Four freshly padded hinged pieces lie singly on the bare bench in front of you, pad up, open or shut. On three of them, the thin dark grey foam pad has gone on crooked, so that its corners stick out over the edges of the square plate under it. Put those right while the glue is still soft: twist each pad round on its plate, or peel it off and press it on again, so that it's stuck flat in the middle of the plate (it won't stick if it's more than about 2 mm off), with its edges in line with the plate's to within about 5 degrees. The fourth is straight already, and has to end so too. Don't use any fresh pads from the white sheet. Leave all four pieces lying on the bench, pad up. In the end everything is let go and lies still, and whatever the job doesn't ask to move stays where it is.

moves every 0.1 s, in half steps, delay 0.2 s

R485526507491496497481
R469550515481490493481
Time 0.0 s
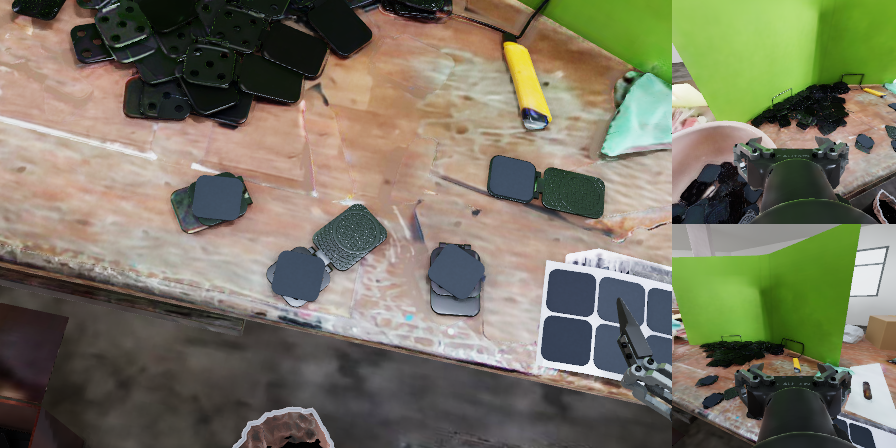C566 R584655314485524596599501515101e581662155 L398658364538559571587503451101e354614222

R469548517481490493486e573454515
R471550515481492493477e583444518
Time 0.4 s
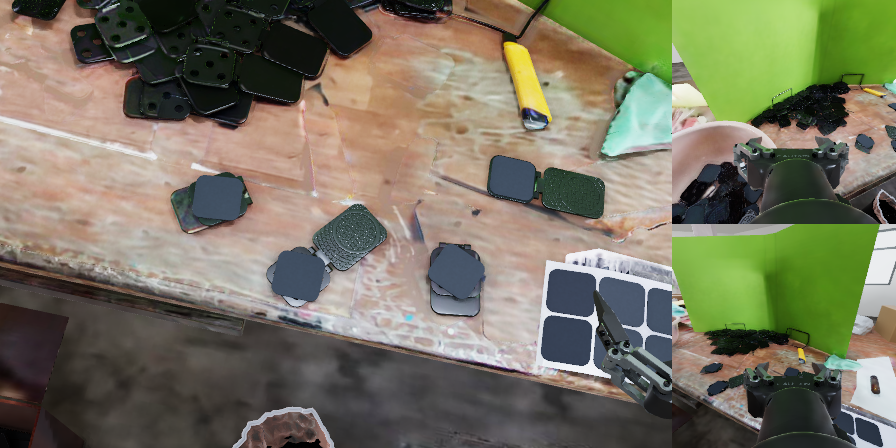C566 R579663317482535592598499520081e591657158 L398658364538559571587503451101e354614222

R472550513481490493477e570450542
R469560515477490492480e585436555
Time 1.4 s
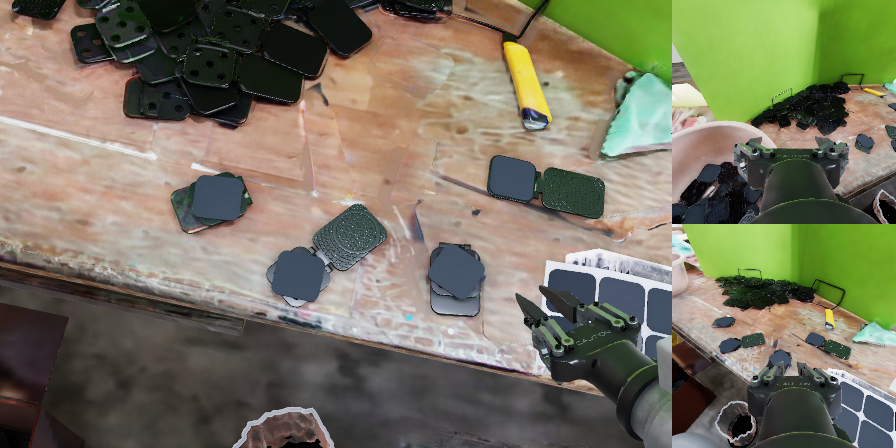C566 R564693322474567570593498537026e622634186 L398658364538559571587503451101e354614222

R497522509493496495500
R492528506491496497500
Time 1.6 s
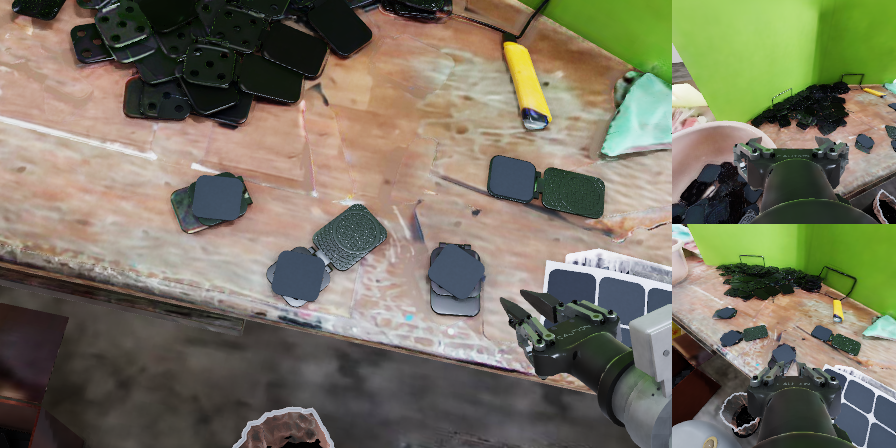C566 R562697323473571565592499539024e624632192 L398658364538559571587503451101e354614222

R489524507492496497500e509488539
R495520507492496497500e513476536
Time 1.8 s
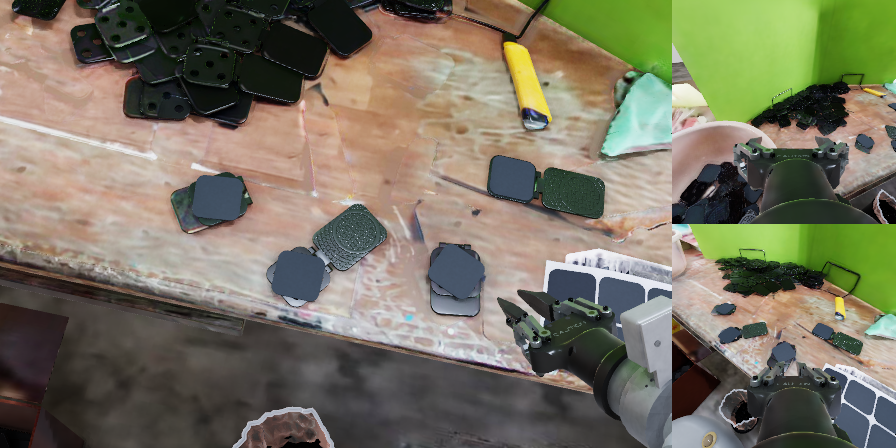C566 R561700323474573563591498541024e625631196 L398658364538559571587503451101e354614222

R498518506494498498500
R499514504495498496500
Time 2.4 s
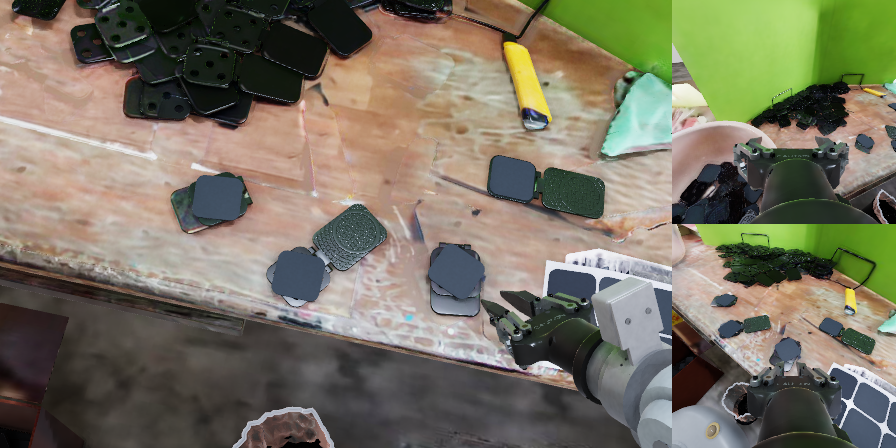C566 R559705324473578557590499543024e627628204 L398658364538559571587503451101e354614222

R499504502
Re502490505
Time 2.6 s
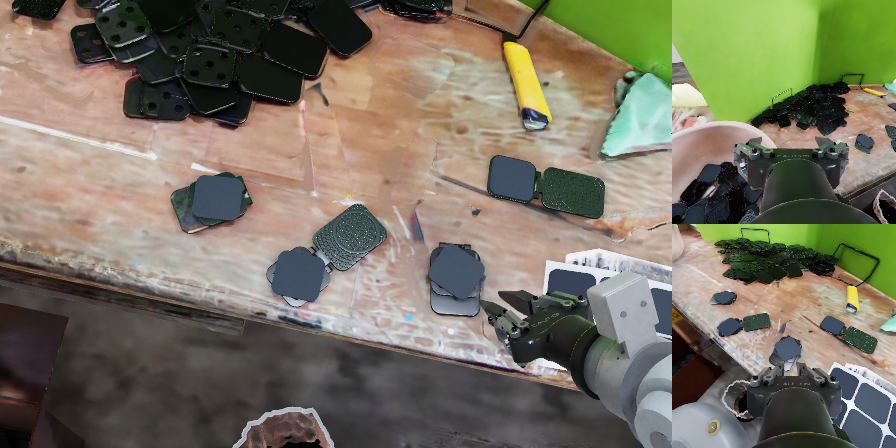C566 R559706325474579556590499544024e627628206 L398658364538559571587503451101e354614222

Re502490505
hold
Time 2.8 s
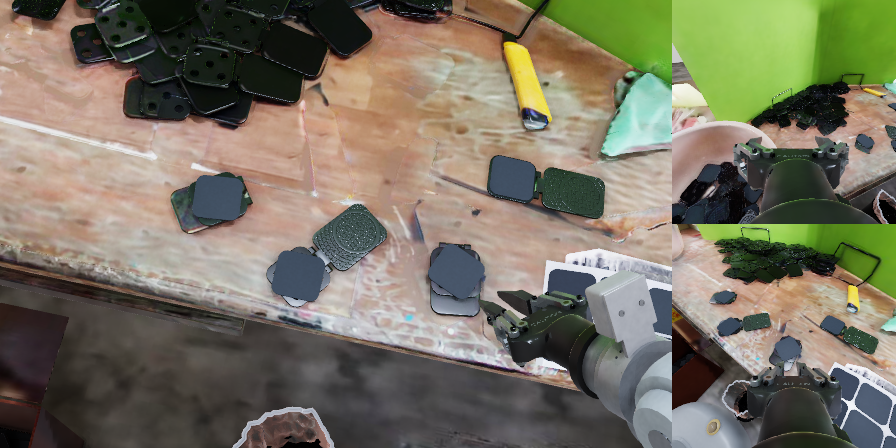C566 R559707325473579556590499544024e627628207 L398658364538559571587503451101e354614222

hold
hold
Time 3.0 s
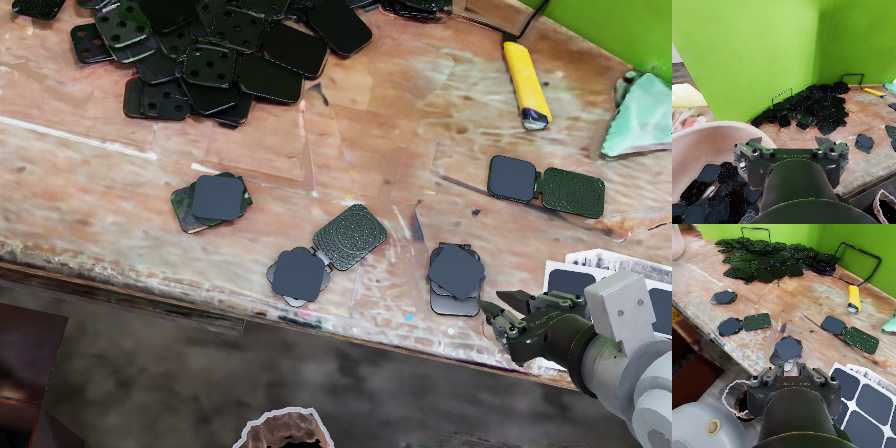C566 R559707325473579555590499544024e627627207 L398658364538559571587503451101e354614222

R487508525
R470514549
R474508538
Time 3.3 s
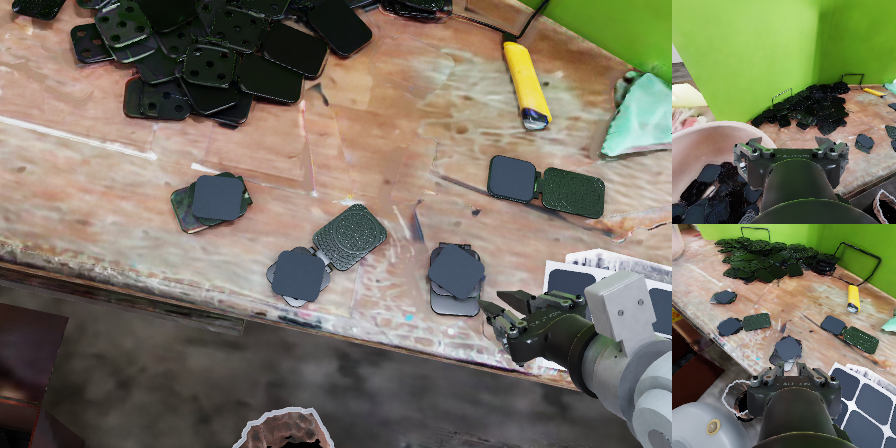C566 R559707325474579555590499544024e627627209 L398658364538559571587503451101e354614222

R481518536
R479536541e487524550
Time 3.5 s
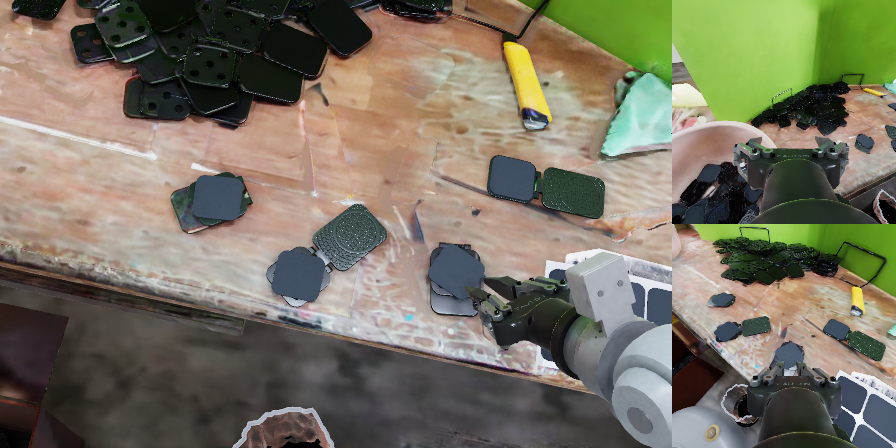C566 R555708330473579555590499544024e626630213 L398658364538559571587503451101e354614222

R480532527e492510542
R498516512
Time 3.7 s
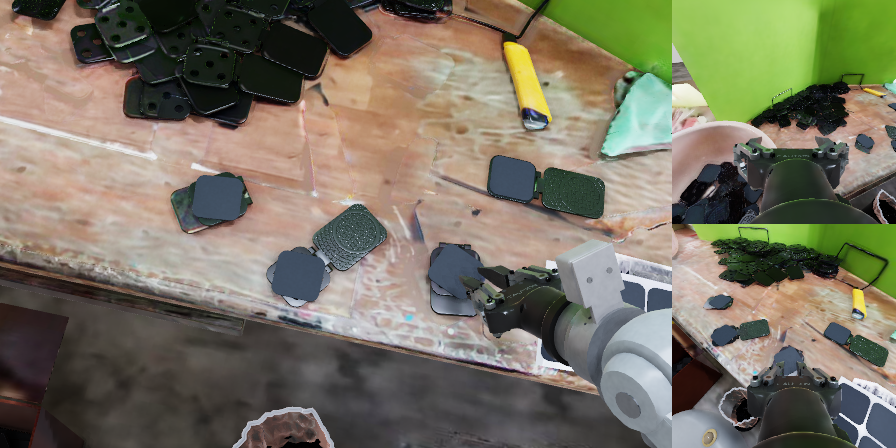C566 R554711333474579556590499544024e625631217 L398658364538559571587503451101e354614222

R502510501
R501512496
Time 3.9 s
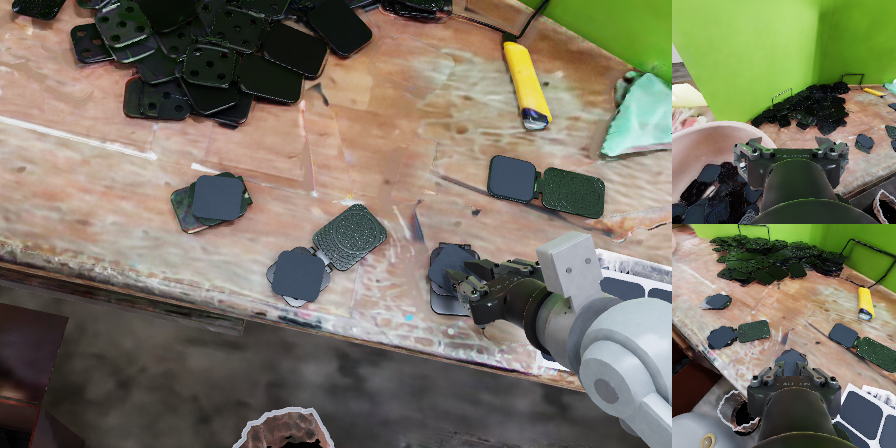C566 R552713336474579555590499544024e625633221 L398658364538559571587503451101e354614222

R501508498500490500500e506476508
R504506499498480499500e508466513
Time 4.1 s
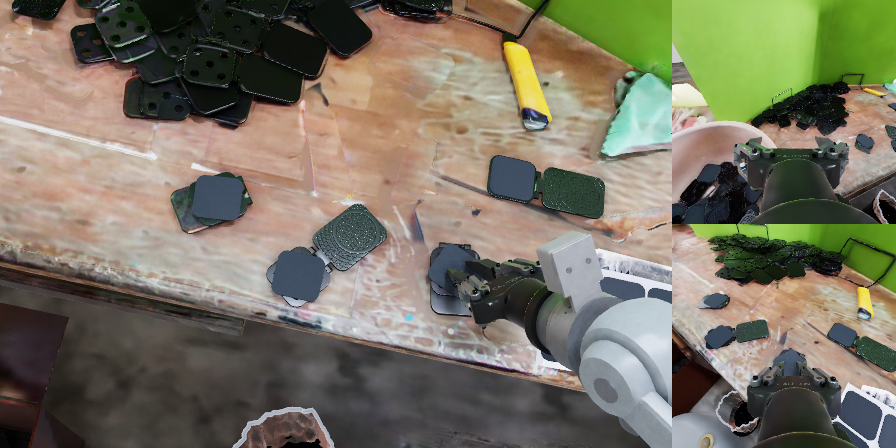C566 R552714336474579556590499544024e625632221 L398658364538559571587503451101e354614222

R513506500499472497500
R512506502499468497500
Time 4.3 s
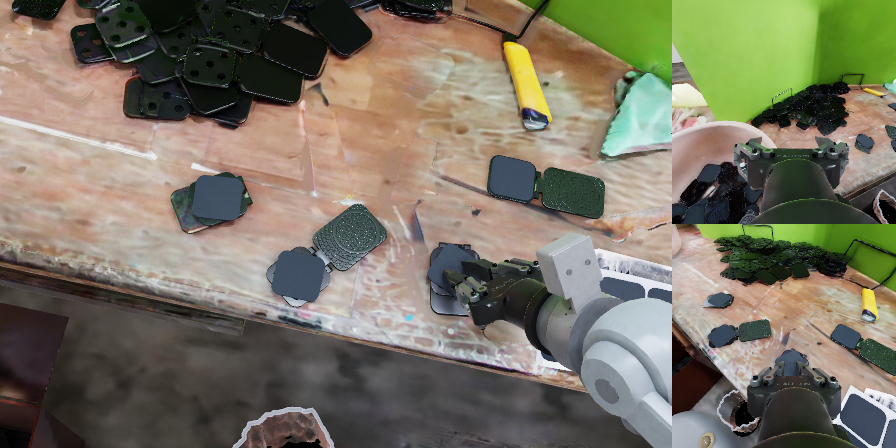C566 R551714336470578554587499549024e625630222 L398658364538559571587503451101e354614222

R512506502498468499500
R511506504498468499500
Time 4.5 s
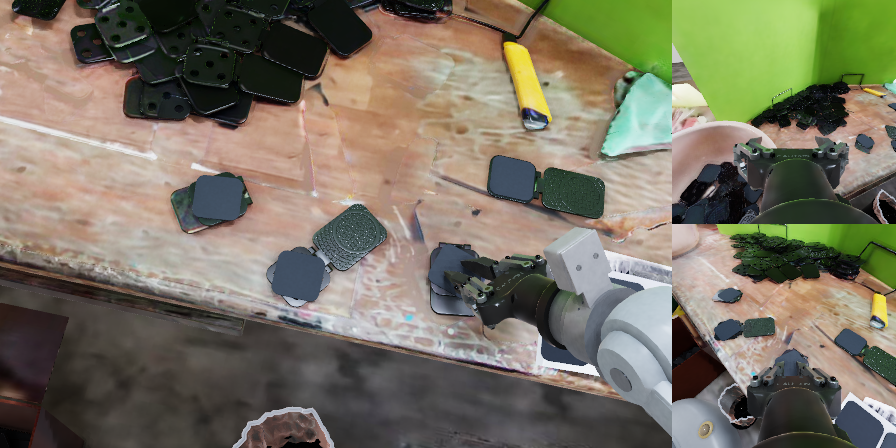C566 R551714336464579551581499558024e626628223 L398658364538559571587503451101e354614222

R509506503501468498500
R508506503501468498500
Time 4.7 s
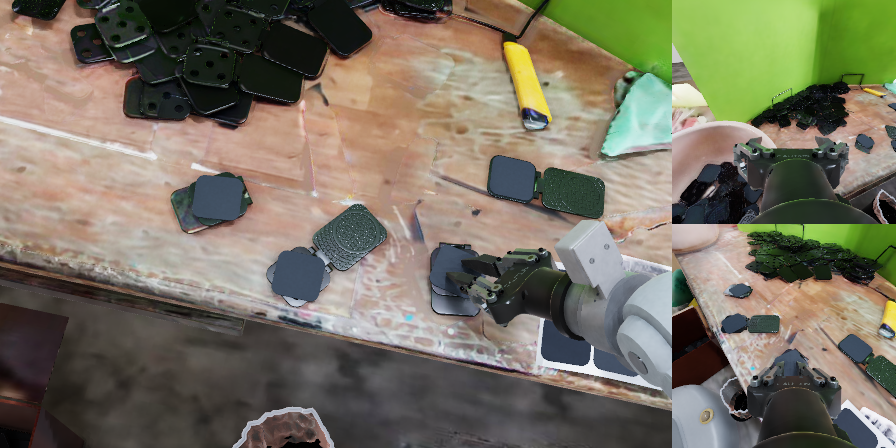C566 R552714335460579547575499566024e626627224 L398658364538559571587503451101e354614222

R504506499498472499500
R504506499498476499500e494490528
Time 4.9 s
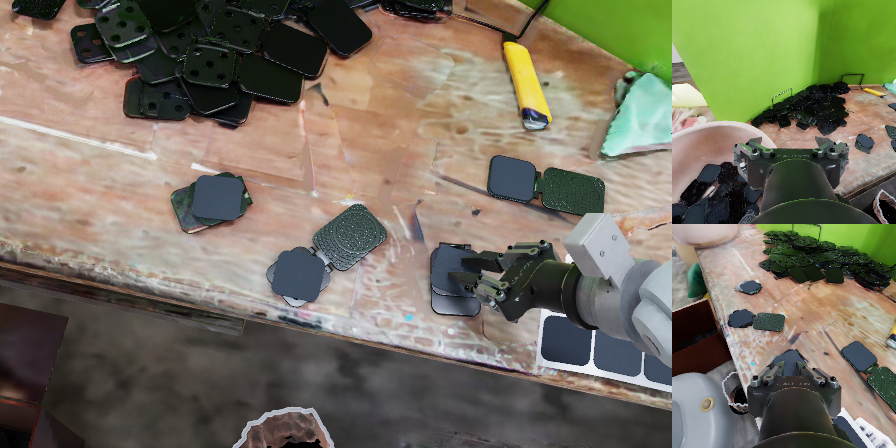C566 R552714335454578542567499575024e625626226 L398658364538559571587503451101e354614222

R499492504503486499500e499488515
R495478507504496499500
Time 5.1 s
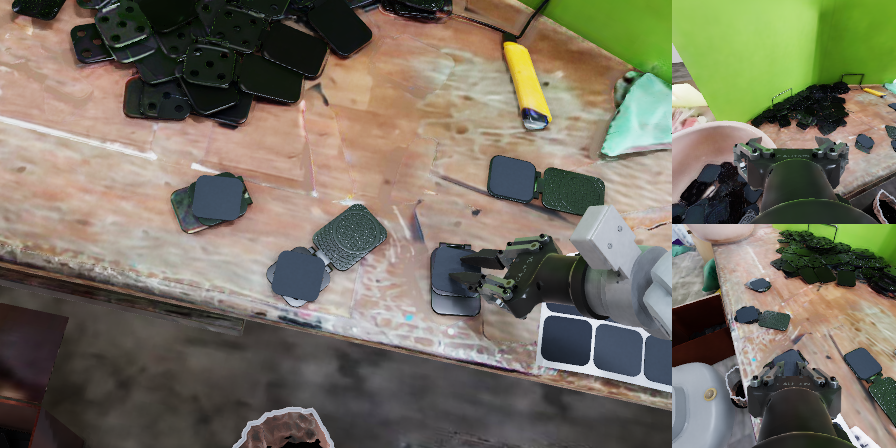C566 R551714335449578535556499583024e625625229 L398658364538559571587503451101e354614222

R509464493
R529454478498500499500
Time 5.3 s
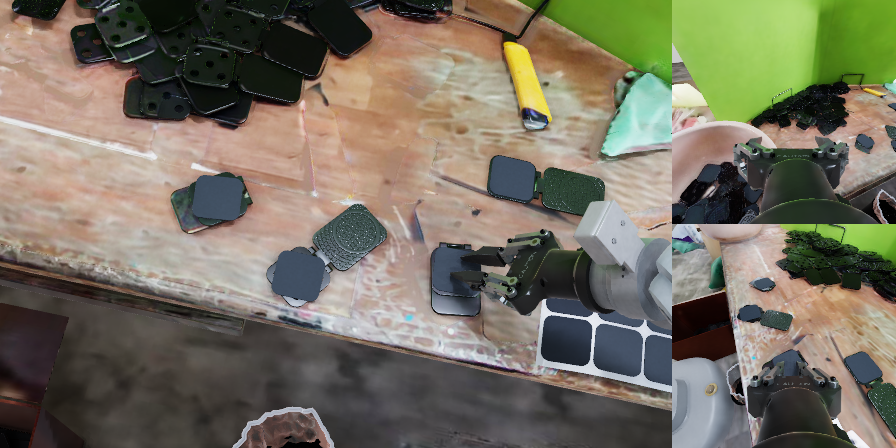C566 R551713335448578534553498585024e625624231 L398658364538559571587503451101e354614222

R535466478
R521480488
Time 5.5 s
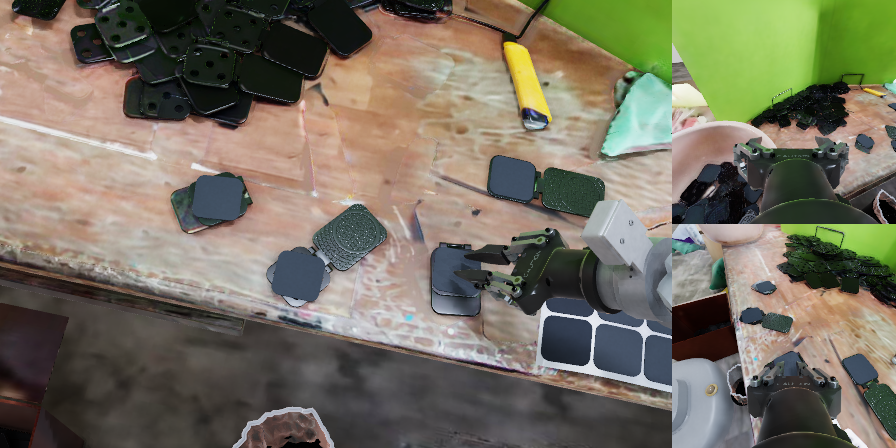C566 R552711335448578535553498585024e625623229 L398658364538559571587503451101e354614222

R513492488
R510494489
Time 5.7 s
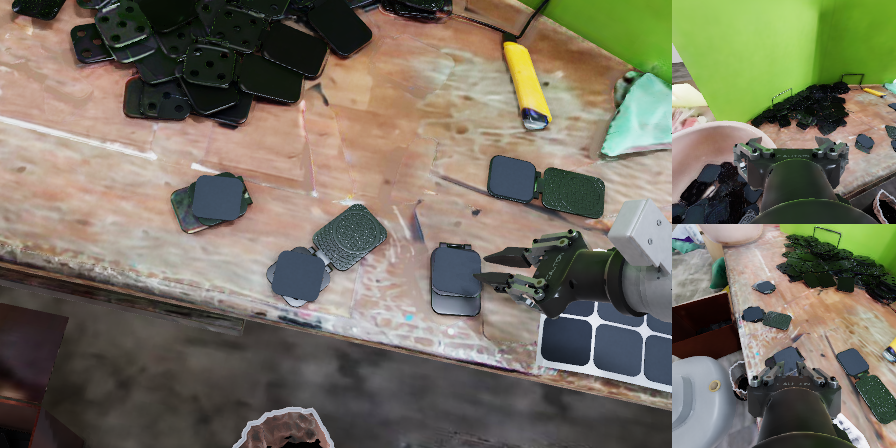C566 R556707333448579534553499585024e627621226 L398658364538559571587503451101e354614222

R510494491
R509494493
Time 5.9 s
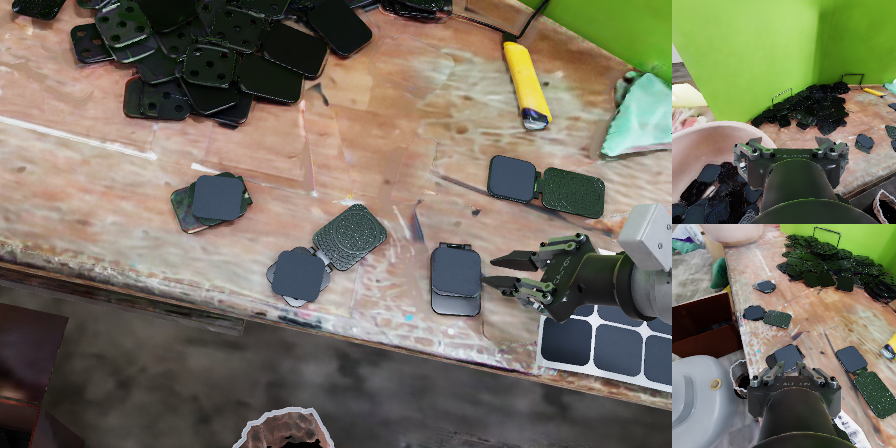C566 R558706331448579534553499585024e627620224 L398658364538559571587503451101e354614222

R509494493
R509494493498500499500
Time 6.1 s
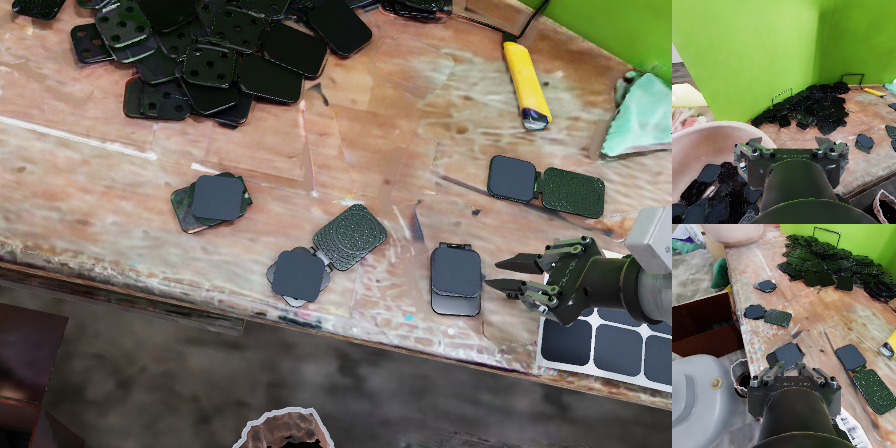C566 R559706330448579534553499585024e628619223 L398658364538559571587503451101e354614222

R504494495
R500496500
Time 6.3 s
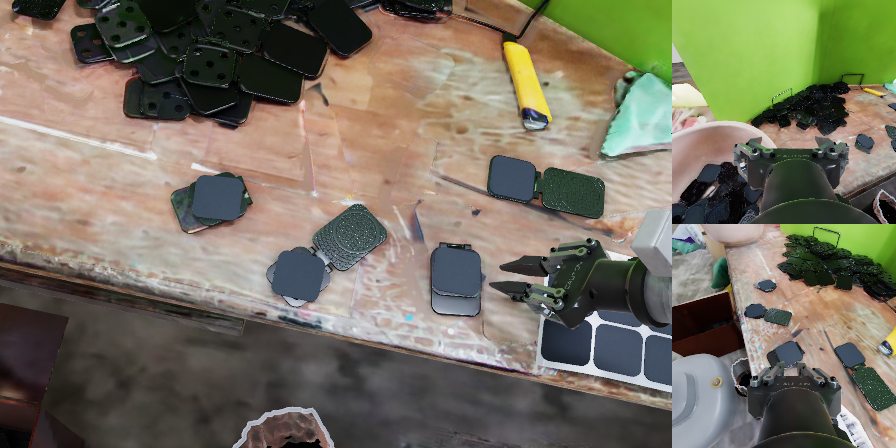C566 R560706330448579534553499585024e628618223 L398658364538559571587503451101e354614222

hold
hold
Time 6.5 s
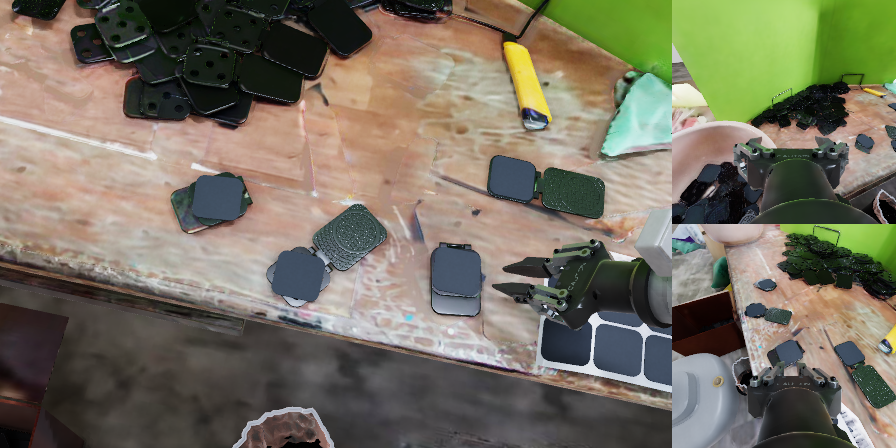C566 R561705329449579533554499584024e628618222 L398658364538559571587503451101e354614222

R475508512
R450518527
R444534527
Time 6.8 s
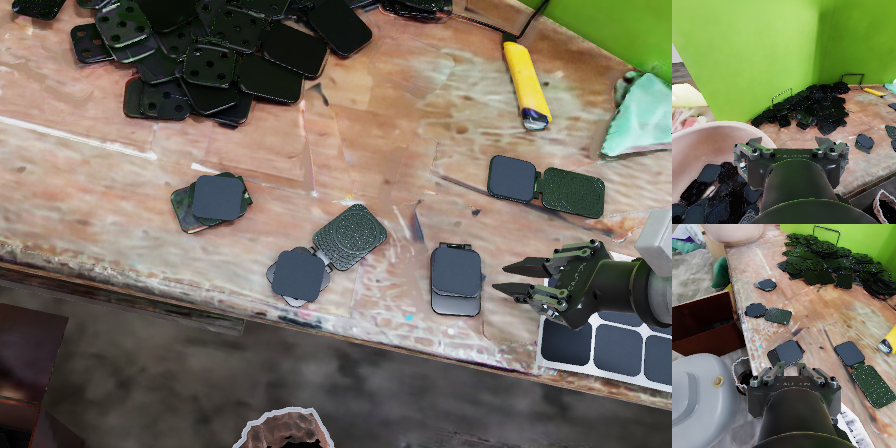C566 R560706330449579533554499584024e628619223 L398658364538559571587503451101e354614222

R457548521
R478540509
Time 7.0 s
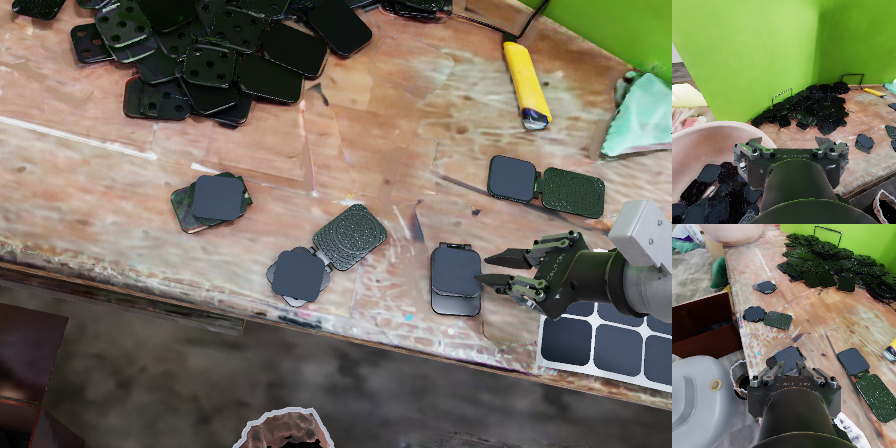C566 R555707333449579534553499585024e626621227 L398658364538559571587503451101e354614222

R491524501
R504514499
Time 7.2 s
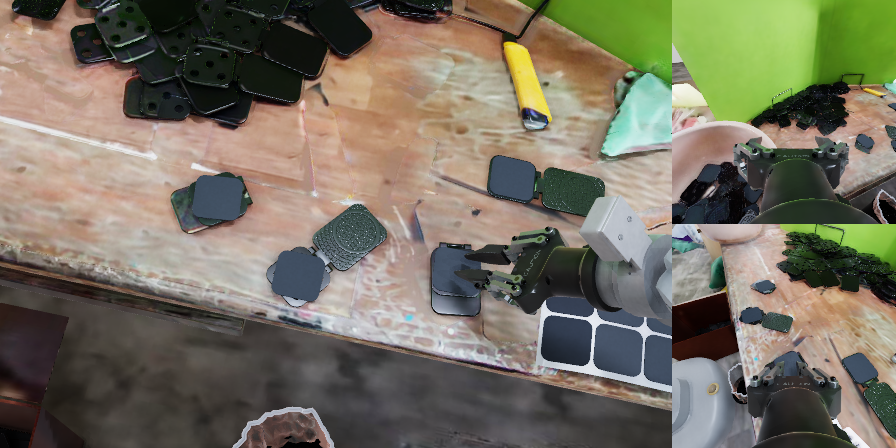C566 R551712335448579533553499585024e625623230 L398658364538559571587503451101e354614222

R504516495
R503510497500492500500
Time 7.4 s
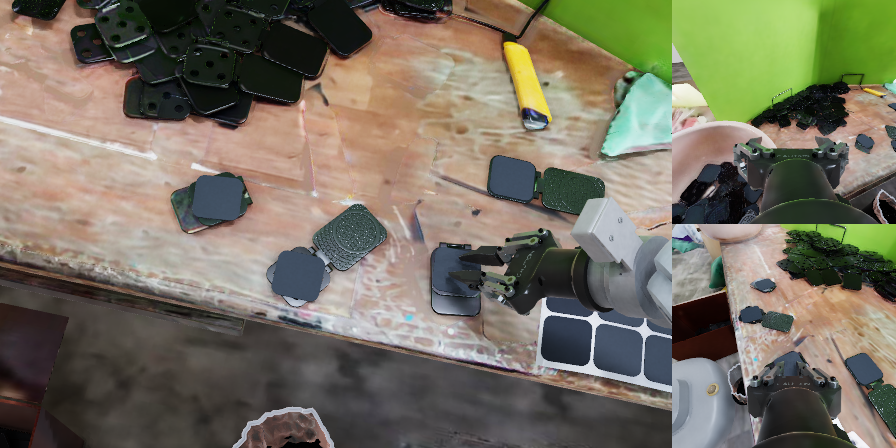C566 R551713335448579533553499585024e625624231 L398658364538559571587503451101e354614222

R502506501500486500500
R504506501498486499500
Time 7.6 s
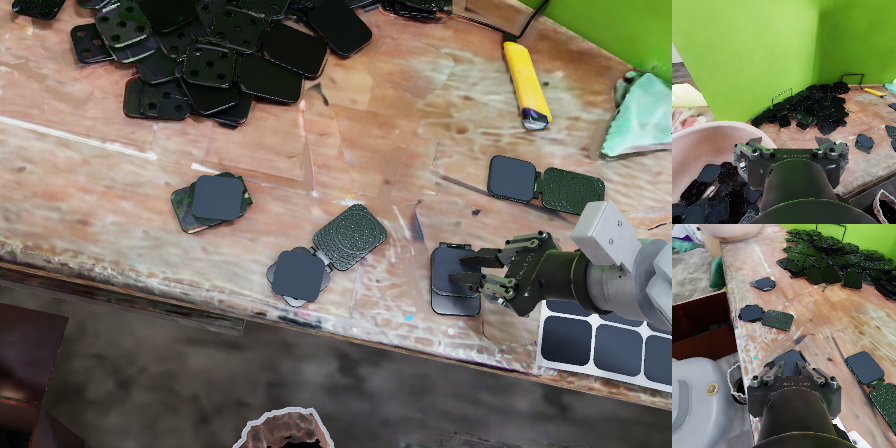C566 R551714335448579533552499585024e625625231 L398658364538559571587503451101e354614222

R502506501498486499500
R497490503502490501500
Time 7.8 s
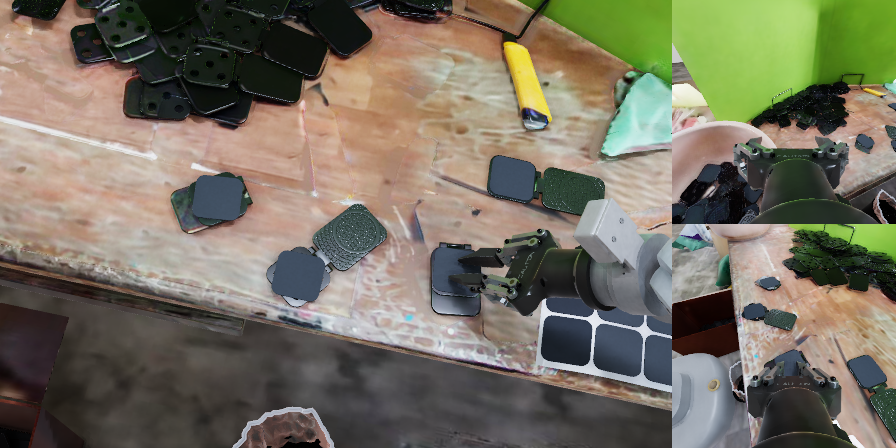C566 R551714334446579530548499588024e624625233 L398658364538559571587503451101e354614222

R494476506506496502500
R513464494502498501500
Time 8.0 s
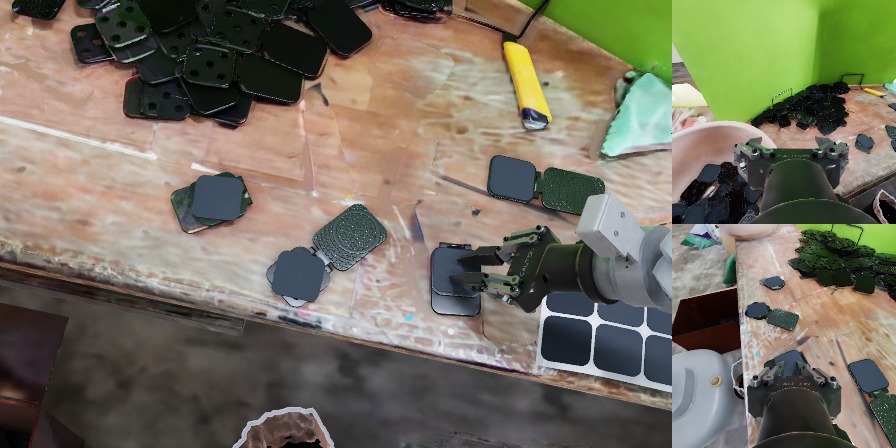C566 R551714334445579528544500590024e624625234 L398658364538559571587503451101e354614222

R534456482
R537466485501502498500
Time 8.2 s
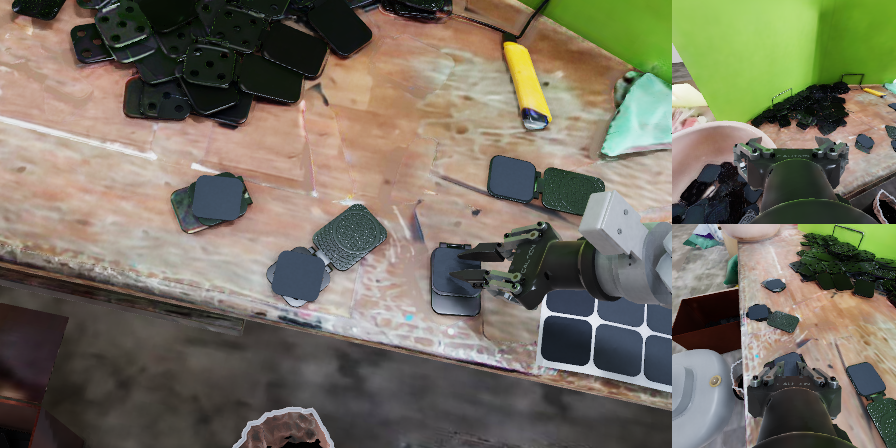C566 R551712334444578527542499591024e624624233 L398658364538559571587503451101e354614222

R523482489
R512492489
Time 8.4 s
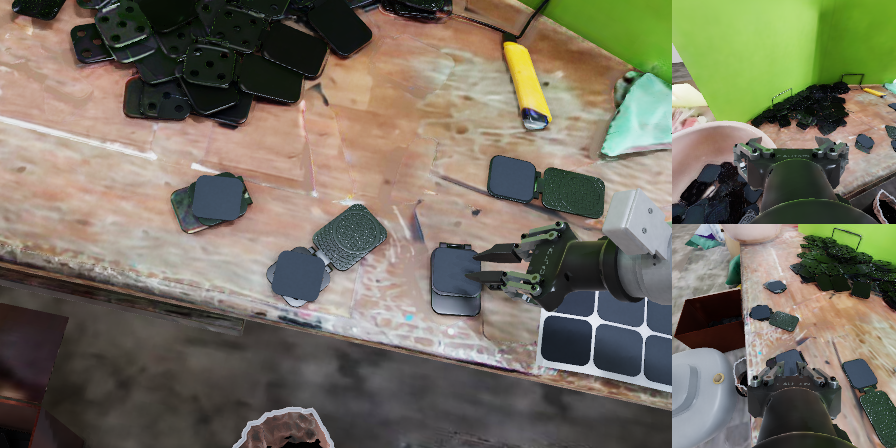C566 R555708333444578527543499590024e625622231 L398658364538559571587503451101e354614222

R513492492498500499500
R513492494
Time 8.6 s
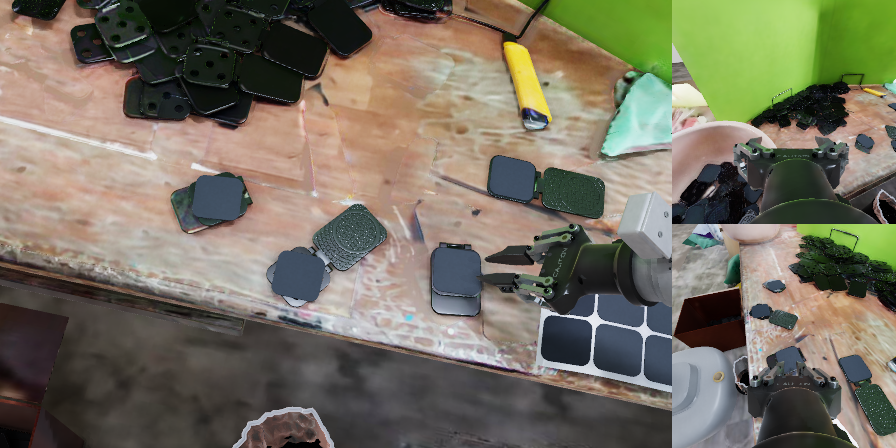C566 R557707332445579528543498590024e626620229 L398658364538559571587503451101e354614222

R512494496
R513496494
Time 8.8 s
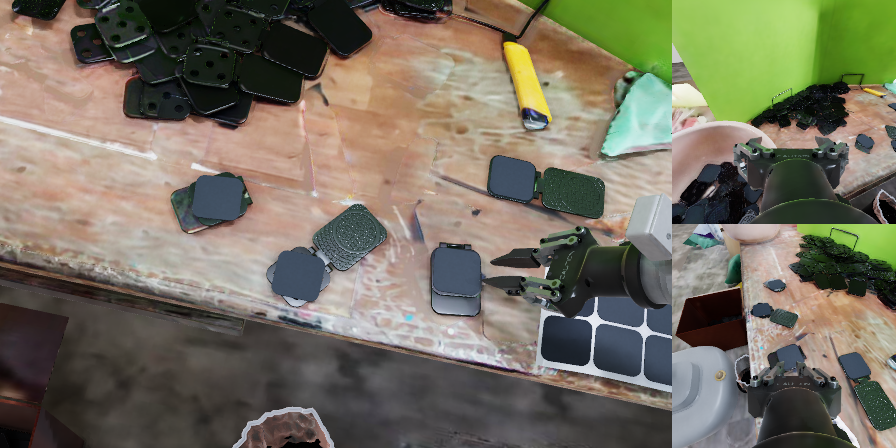C566 R558706331445579527543499590024e626620228 L398658364538559571587503451101e354614222

R510494495
R508496496
